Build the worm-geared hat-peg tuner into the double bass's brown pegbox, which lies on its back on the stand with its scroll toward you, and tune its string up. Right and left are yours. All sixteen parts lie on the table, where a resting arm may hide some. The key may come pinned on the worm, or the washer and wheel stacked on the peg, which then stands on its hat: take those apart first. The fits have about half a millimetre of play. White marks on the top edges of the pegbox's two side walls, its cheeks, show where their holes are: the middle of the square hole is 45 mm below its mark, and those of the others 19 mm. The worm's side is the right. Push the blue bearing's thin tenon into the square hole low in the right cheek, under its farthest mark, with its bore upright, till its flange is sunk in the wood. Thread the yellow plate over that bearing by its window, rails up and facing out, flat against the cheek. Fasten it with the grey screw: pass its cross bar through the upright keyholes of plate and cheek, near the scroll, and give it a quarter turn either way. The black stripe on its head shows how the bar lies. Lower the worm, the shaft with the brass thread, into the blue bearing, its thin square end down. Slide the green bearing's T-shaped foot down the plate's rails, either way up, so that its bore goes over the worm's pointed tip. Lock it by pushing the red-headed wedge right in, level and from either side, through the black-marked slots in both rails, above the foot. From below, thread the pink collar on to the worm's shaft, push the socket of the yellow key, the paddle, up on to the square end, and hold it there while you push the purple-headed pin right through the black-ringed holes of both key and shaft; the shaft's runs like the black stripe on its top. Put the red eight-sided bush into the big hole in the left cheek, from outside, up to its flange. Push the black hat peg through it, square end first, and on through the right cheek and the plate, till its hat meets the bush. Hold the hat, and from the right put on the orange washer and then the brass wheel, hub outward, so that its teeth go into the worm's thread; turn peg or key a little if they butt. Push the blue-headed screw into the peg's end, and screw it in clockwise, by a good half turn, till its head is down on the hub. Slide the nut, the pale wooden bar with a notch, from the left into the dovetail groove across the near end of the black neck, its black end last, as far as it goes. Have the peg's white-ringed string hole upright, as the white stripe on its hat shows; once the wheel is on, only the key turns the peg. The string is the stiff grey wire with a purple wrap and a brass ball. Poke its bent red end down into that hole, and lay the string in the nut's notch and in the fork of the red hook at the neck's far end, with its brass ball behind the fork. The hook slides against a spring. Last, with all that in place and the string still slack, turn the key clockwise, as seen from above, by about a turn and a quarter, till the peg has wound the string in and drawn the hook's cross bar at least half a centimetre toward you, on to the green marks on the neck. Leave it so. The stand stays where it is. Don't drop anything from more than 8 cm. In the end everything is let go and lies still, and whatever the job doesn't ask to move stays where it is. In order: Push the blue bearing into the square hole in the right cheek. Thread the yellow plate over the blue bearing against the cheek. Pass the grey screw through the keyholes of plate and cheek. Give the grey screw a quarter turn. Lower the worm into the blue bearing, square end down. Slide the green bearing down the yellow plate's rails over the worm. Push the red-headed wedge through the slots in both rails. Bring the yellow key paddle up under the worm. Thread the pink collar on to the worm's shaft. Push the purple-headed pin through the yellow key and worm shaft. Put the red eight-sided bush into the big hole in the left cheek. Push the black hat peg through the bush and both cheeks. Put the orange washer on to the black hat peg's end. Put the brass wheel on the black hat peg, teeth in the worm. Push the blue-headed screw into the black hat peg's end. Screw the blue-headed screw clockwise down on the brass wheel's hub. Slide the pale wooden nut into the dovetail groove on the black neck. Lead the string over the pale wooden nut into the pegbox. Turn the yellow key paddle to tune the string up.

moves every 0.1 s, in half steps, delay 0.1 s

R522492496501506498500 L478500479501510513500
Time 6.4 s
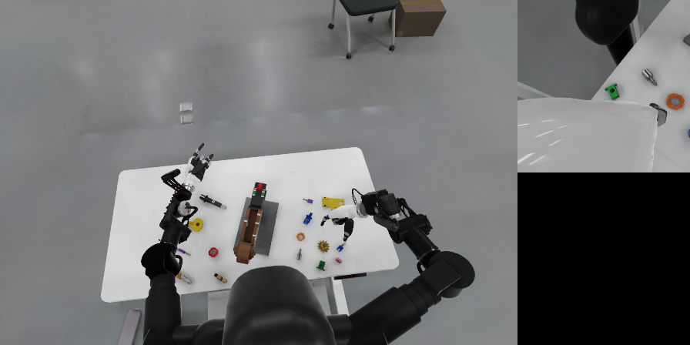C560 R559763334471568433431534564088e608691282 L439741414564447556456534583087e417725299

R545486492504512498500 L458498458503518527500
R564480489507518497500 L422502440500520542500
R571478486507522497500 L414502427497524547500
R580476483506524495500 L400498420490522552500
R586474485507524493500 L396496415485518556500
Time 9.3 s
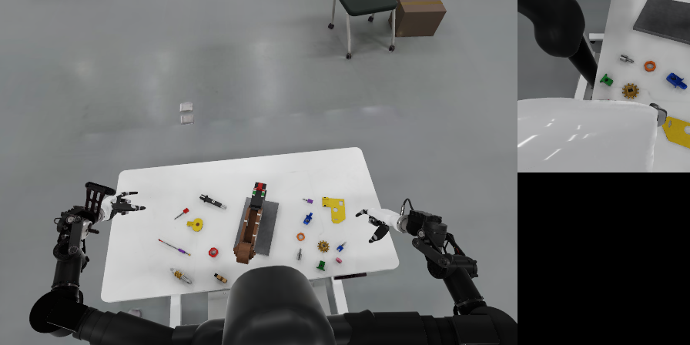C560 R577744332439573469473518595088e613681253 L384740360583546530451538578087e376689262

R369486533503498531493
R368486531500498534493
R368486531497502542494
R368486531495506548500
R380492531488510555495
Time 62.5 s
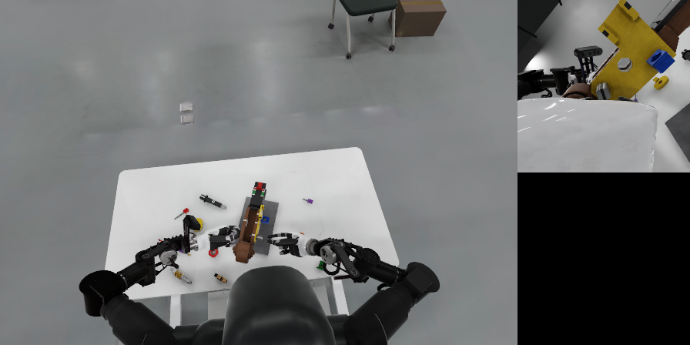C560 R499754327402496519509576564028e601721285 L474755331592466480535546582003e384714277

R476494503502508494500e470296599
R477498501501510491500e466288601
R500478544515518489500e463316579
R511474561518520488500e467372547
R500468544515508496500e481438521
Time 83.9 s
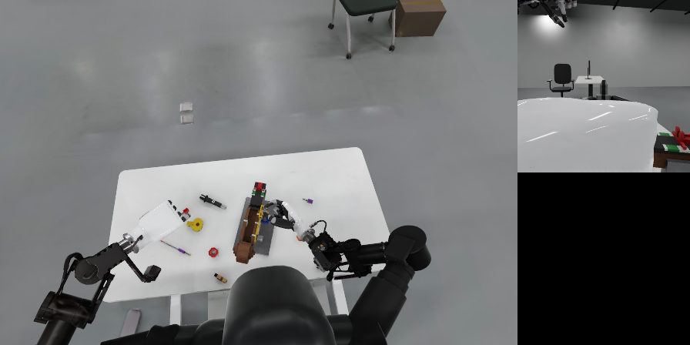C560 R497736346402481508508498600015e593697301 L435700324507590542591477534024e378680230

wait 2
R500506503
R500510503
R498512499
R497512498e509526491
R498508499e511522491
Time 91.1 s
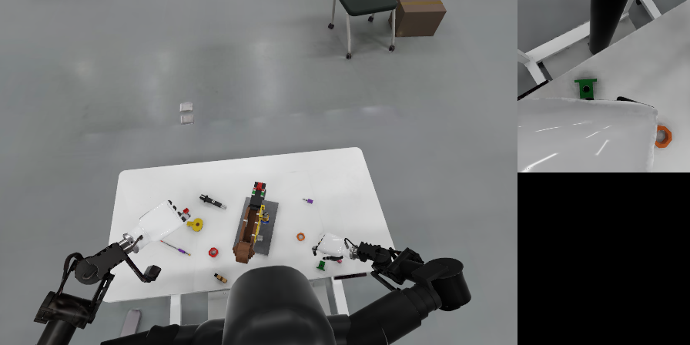C560 R551793319476591467410492543027e609696279 L435700324507590542591477534025e378680230

R517514493504492483500
R502502497
hold
hold
hold
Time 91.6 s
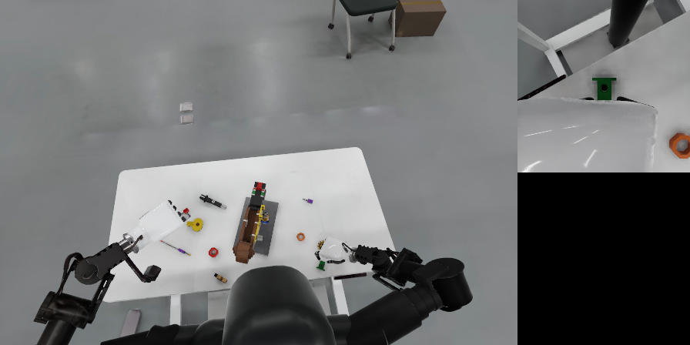C560 R555796317488594468408501538027e609695279 L435700324507590542591477534025e378680230

hold
R501514498
R500530497
R497538493
R497536490
R497530490
R499524492
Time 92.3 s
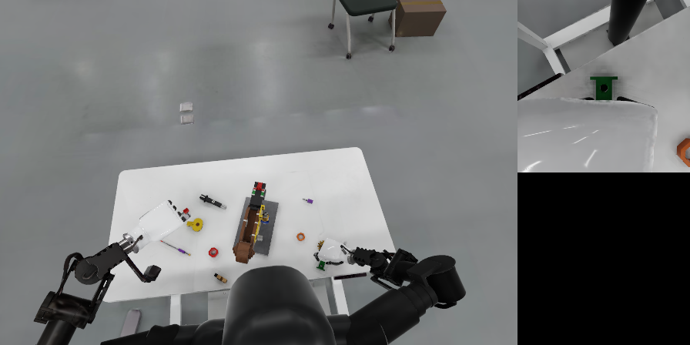C560 R554802317488594469408501538027e608699282 L435700324507590542591477534025e378680230

R499514494
R501506496
R500502497499500502471
R501502498499500502471
R501502498500500500485
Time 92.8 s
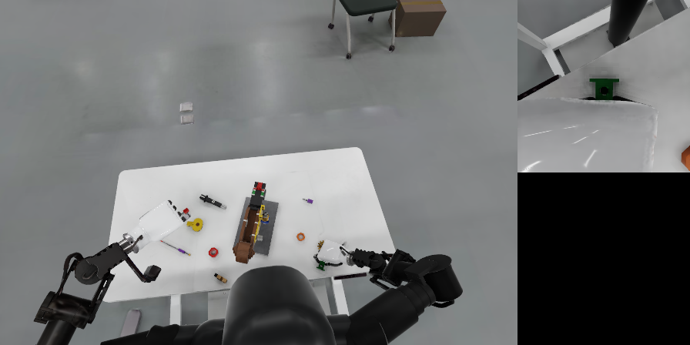C560 R554804317487594468408500538018e607701283 L435700324507590542591477534025e378680230

R500502497500500500485
R500502497500500500485
hold
hold
hold
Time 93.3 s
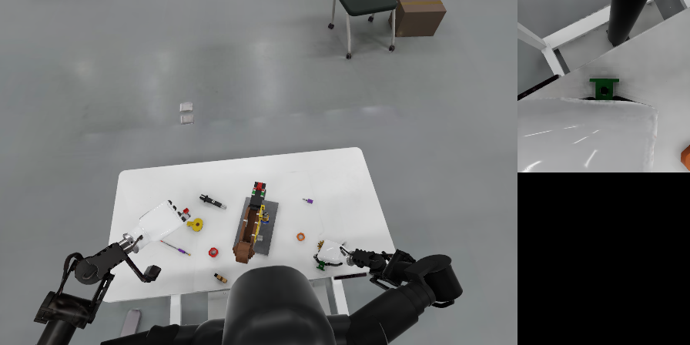C560 R554804317487594469408500538019e608700282 L435700324507590542591477534025e378680231

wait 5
R497472500 L509506504486500488500
R495442504500500503490 L519512508474500474500
R469420520508500516490 L531520512464504465500
R450414526514500525490 L537526514456504459500
R435412523516498529490 L541528514451504455500
R429410524518498530490 L540528516450504453500
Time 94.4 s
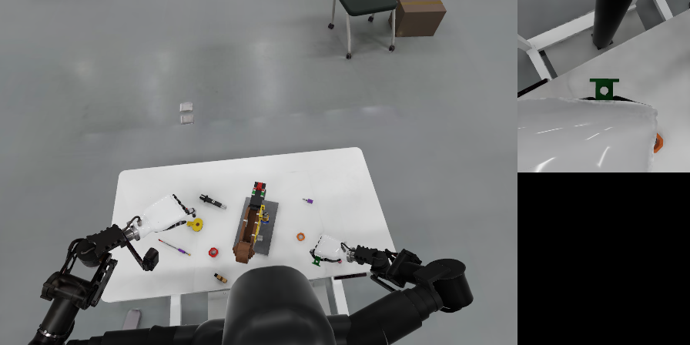C560 R548791318478593472408490537019e610695279 L440703326530593519584464541025e376682240

R424410525519496533490 L539530518449502451505
R424410525517496534490 L540532516447502453505
R423410522517496534490e502512497 L542532517447504453507
R419410521517496534490e502520501 L541532519449504451506
R424424510511498532490 L542532517449504451508
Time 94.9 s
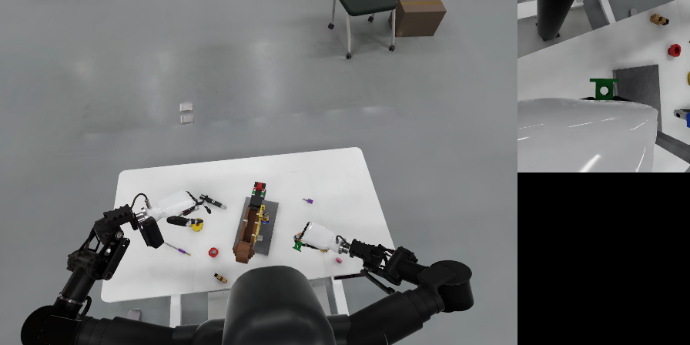C560 R526764326449585488416454529019e610695278 L452709330571566476565453560029e375691257

R422418513514496532490 L542532513447504453507
R420412517516496533490 L542532513447504453508
R417410520517496534490e485546524 L542534513449502451506
R418412518517494534490e482556526 L542534513449504451508e522584535
R425434509510496531490 L542534513447504453506e528590530
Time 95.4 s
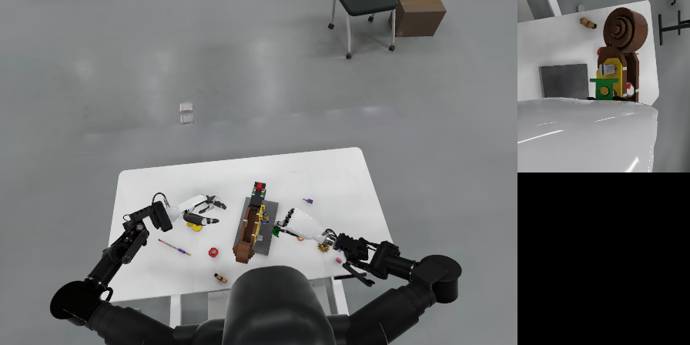C560 R506741332426567499434427518019e607702283 L462715334588513455547461579039e378704270

R429432514512496531490 L541534514451502455508
R429430514514496529490 L539532510456504459507
R440444512510496524490 L534528507461504465507
R445448508509496521490 L531526507465504470506
R455458508507498517490 L525520506471502475500e527554500
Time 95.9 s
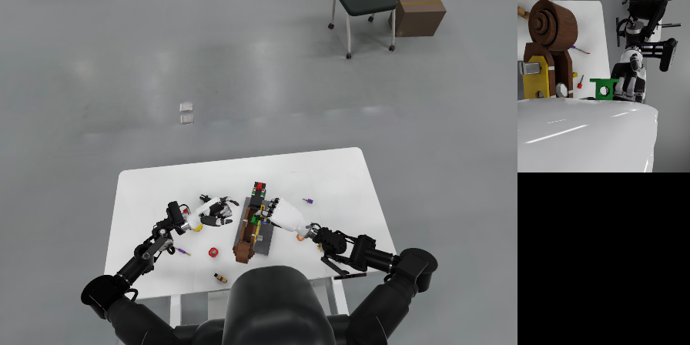C560 R490724336412547504453412507019e600715290 L471720338582462458537479590047e385721275

R464464506506498516490 L522518503477502481500e523550495
R480480503503498510490e482534502 L512512501486502488500
R491498499e493520495 L506508499
R498506499
hold
